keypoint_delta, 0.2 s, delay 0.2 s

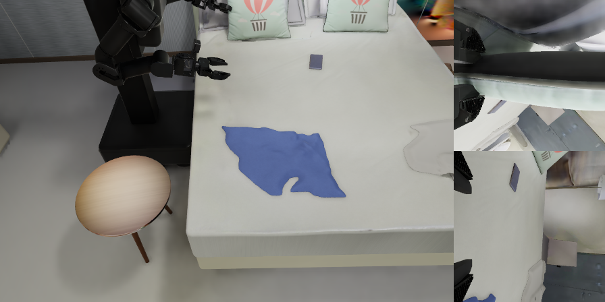R -21 883 1279, 96 24 15, 16 -3 -99, 82. L -15 966 2077, 92 25 -29, -3 -71 -71, 25. Camera 1110, -3 76 65, 100 5 0

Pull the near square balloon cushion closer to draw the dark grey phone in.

L497496502502517516500482481
